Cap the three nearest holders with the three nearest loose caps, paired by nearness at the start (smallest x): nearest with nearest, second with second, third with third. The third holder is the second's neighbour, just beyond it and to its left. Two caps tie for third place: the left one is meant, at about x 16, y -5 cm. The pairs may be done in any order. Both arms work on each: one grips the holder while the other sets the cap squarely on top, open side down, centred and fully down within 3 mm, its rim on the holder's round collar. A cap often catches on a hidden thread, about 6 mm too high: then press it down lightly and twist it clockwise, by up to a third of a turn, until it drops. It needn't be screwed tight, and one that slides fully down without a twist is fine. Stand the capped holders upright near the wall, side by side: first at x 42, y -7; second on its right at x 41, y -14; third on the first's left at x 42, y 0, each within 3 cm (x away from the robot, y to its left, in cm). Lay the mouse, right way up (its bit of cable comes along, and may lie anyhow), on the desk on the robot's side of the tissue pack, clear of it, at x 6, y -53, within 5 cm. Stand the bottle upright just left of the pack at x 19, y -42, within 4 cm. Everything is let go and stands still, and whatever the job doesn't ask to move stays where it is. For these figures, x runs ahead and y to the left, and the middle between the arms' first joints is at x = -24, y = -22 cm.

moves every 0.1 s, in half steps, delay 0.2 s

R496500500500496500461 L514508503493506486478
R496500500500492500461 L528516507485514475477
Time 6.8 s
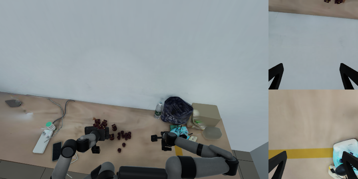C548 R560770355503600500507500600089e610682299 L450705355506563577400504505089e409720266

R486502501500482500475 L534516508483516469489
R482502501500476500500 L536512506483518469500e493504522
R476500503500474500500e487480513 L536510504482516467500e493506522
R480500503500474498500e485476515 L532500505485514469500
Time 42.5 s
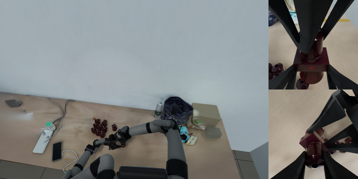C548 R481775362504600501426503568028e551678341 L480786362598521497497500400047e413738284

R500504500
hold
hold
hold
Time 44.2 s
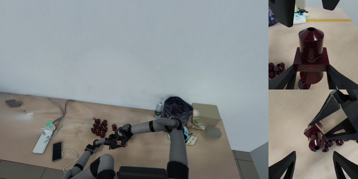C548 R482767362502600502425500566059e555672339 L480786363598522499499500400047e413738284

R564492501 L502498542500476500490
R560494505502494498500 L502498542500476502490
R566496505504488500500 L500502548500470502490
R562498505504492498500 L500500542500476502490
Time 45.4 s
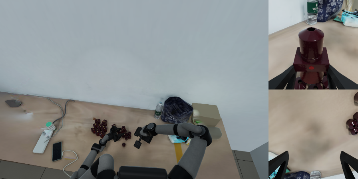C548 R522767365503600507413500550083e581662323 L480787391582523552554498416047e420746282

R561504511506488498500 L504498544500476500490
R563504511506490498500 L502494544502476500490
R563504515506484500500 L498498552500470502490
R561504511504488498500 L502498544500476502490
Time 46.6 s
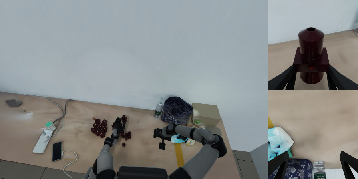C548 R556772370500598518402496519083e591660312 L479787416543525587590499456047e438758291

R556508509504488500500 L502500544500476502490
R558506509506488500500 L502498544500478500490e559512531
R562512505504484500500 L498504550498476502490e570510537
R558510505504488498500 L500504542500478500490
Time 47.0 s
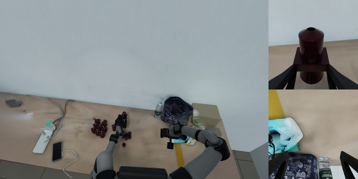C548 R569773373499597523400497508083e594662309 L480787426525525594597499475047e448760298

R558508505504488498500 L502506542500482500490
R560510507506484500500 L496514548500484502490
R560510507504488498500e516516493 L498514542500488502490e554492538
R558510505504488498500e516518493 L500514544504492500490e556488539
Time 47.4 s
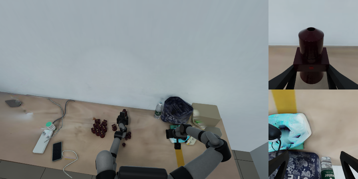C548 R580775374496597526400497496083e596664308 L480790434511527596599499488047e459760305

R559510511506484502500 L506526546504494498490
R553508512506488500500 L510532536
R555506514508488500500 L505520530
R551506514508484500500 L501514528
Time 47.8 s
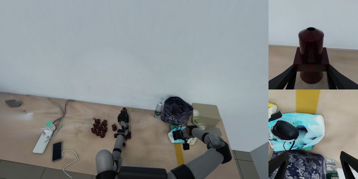C548 R594778375495596527401498486083e598667308 L479797442505527596600500495047e468757314

R555506514506488500500 L503518522e526476537
R524504507504494500500 L505510512e523486519
R518504509504494500500 L510502506
R519504511504490500500e510516500 L508498504
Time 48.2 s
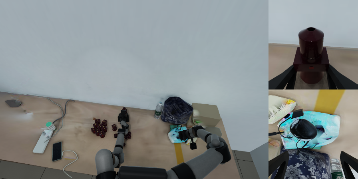C548 R605779376492595530403499478083e599670308 L478801446504526596600500496047e471753321

R523504511504492500500e512518497 L502502504
R518502507504496502500 L498504502
R520502503 L502500502
R514498509504498500500 L502498504
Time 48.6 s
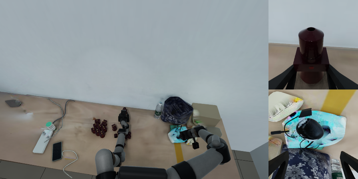C548 R608781377491595530404500472083e600672309 L479802447504526596600500496047e473752323

R507496514506496500500
R505496514506496502500 L500500502
R505498512 Le512502497
R507498512504496500500 L500502500e512502497
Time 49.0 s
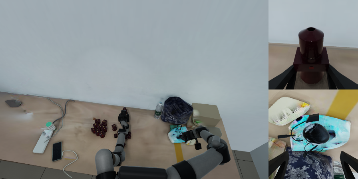C548 R612781377491595530404500470083e601674309 L479802447504526597600500496047e473752323

R503496512 L504502500
R499496512 L504502498
R493496512e506504496
R493496512e506504496 L498504498498500500526
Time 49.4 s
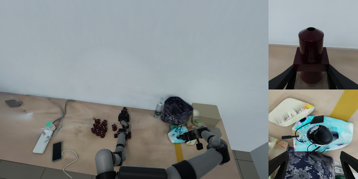C548 R614782376490595531405500469083e601675309 L480802447505525597600500495047e474752324

R496496506 L498502500498500500526
L498500502500500500523
L498500500500500500505
R500498504
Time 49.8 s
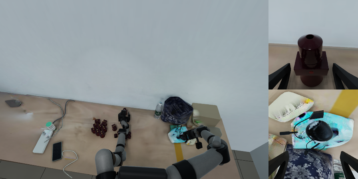C548 R613781378489594532405500468083e601675309 L480802447505526596600500495069e474752323

R498496504
hold
hold
hold
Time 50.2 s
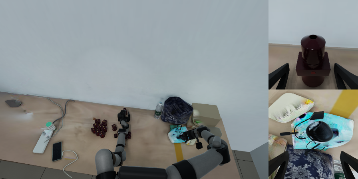C548 R613781378489594532405500468083e601675309 L479802447505526597600500495071e474752323

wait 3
R496510502496502498500 L502492490
R492520506492504498500 L499484482
R483542513482508495500 L494474460
R475558519476510493500 L483472443
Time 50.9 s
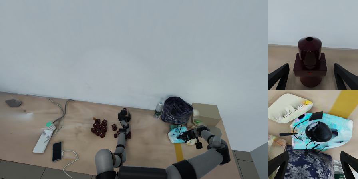C548 R613782378490595530405500469083e601676310 L481800447506525597600500494071e474754320

R473542517484504497500 L488488457
R478534511492502498500 L474494459498500500500
R494532506494504496500 L460480454500504500500e483524441
R500532506496504496500e499532512 L458470456e483522443
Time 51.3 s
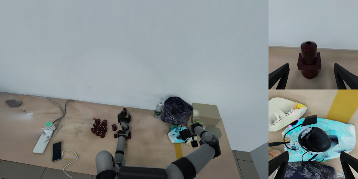C548 R609790381494598519404499473083e597682318 L480794439506525597600500494071e473761308

R490530506e502530508 L456482456500506500500
R496530502 L452482454502508500500
R504532496 L442476453502508500500
R502524502 L448482450502504500500
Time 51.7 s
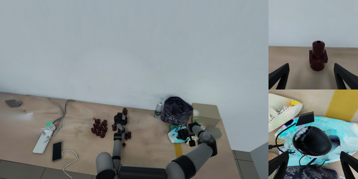C548 R608794383494598518403499476083e596687320 L473787431510523597599500490071e469765298

R496514508 L450484448
R498510510 L454490448
R500506508 L453494446500494498500
R498504506 L453496442502488498500
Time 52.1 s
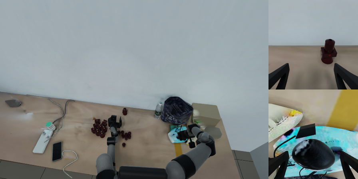C548 R609799381495599516403499477083e596690321 L462782421512521597599501488071e464766287

R496500508e508508496 L455502442500486498500
R496500508502498500495e510508494 L451506442500480500500
R502504496498500500495 L451508440500476500500
R511506487496500498490 L451512438500474498500
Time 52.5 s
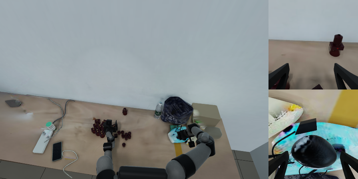C548 R608798384495598518403499476082e596691321 L453781410505521598600501495071e465767277

R506500496498500498490 L449508438500472498500
R500498502500500500490 L451506440500472498500
R500498502502500500490 L451506440502472498500
R498498502500500500490 L457514436502472500500
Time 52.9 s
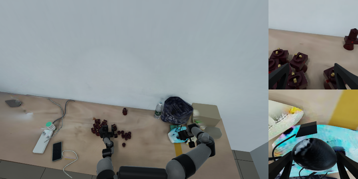C548 R609799383496599516403500476069e597691321 L445782400490522597599501510071e469767268

R498498504500500500495 L465522434500472500500
R498500504500500500495e510506494 L476522447500478498500
R498500502502500500495e512506491 L494526456500482500500
R502502496500500500505e508502494 L499516474502488500500e509494484
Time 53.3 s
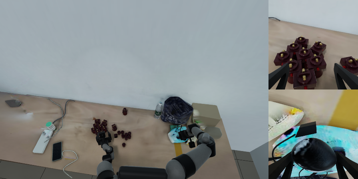C548 R609799382496599516403500476065e597691321 L437785387472521594596500528071e475765260

R506502494 L505520474500490500500
Re504502496 L499518482500492500500e499496488
L505524478500492500500
L501520480500492500500
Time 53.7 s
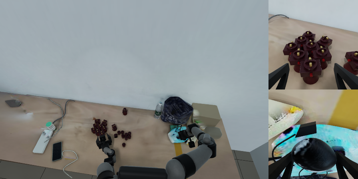C548 R608799383496599517403500475065e598692320 L436788381463521591593500538071e478764256

R498490502 L503514486
R498480502 L498508494
R500476502
R502474506
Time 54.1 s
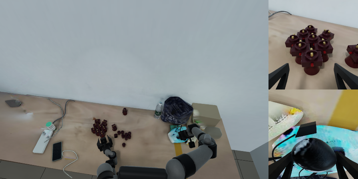C548 R608799382495599516403499476065e599692319 L437791378461521589592500540071e479763254

R502476506
R500482502
R500484500e511496487
R498484500e511498487
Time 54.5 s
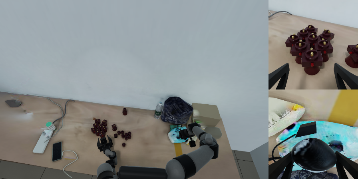C548 R609795383496599517403500475065e599689318 L437792378460521589591500541071e479763254

R504486504
R506490500
R504492502
R502496502
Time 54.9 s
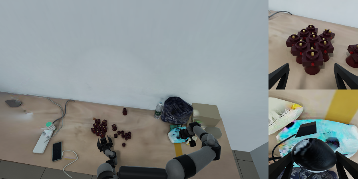C548 R608793382495599516403499476065e601689317 L437792378460521589591500541071e479763254

R502494504
R502496504
R502496504
R502494504
R500496504
R500498504
R500500502
hold
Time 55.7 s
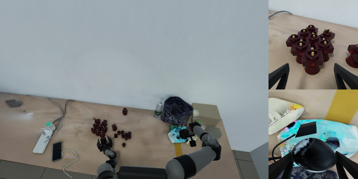C548 R608793382495599516403499476065e601688316 L437792378460521589591500541071e479763254

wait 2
R491500488
R483500477
R468500459
R461504444
R464502448
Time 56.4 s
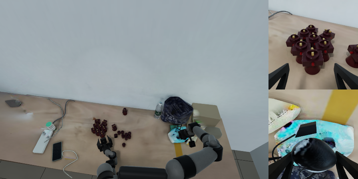C548 R606792380496599516403500475065e602686314 L437792378460521589591500541071e479763254

R464498452
R462498448
R455502442
R457504442
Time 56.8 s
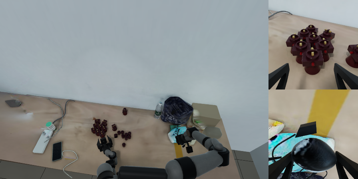C548 R598793369496599516403501475065e605682308 L437792378460521589591500541071e479763254

R457504444
R462506450
R474532465
R485556479
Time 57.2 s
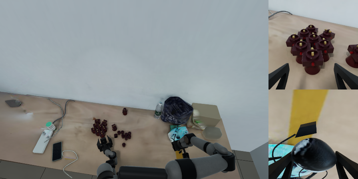C548 R589794358496599516403500474065e607679302 L437792378460521589591500541071e479763254

R491570482
R489572484
R494550492
R494532494
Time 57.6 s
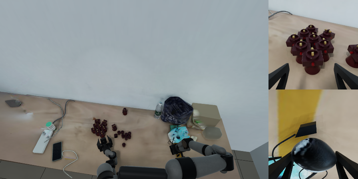C548 R586803354496598517403500476065e607683303 L437792378460521589591500541071e479763254

R494514498
R496506502
R494504502502500502517
R494504502502500502517
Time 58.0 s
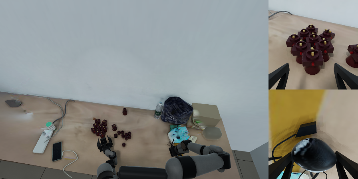C548 R586808353496599516403500475065e607687305 L437792378460521589591500541071e479763254

R496504500500500502511
R496504498
R496504500
R496502500
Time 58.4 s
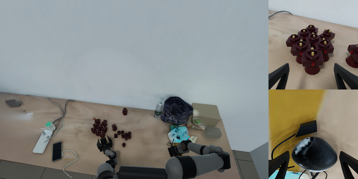C548 R586808353496599516403500476080e607687305 L437792378460521589591500541071e479763254

R496488500
R498474500
R494444498
R496420498
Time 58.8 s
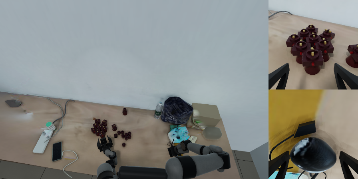C548 R585808354495598517403500475080e607686305 L437792378460521589591500541071e479763254

R474430501498500498495
R454454502496498496495
R452474498496496498490
R442486501496494500490
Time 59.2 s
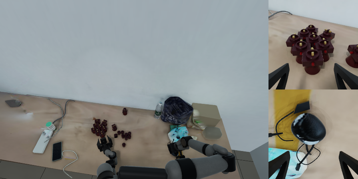C548 R581795355496598517403500475077e607679302 L437792378460521589591500541071e479763254

R438488505496494498490
R422490504494492498490
R446490504496494500490
R448490504498494500493
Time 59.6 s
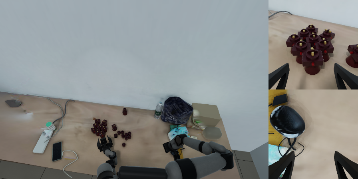C548 R570793355496599514404500471061e606679305 L437792378460521589591500541071e479763254

R442490503496496498500
R420488508496492498500
R442490507496492500500
R450492502496494498500
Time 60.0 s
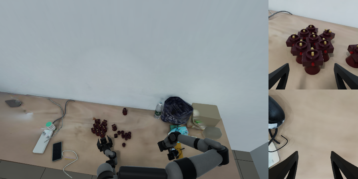C548 R559791357497599513405501469052e603680310 L437792378460521589591500541071e479763254

R442490503496494498500
R422488508496492498500
R448490504496494498500
R452494502496494498500
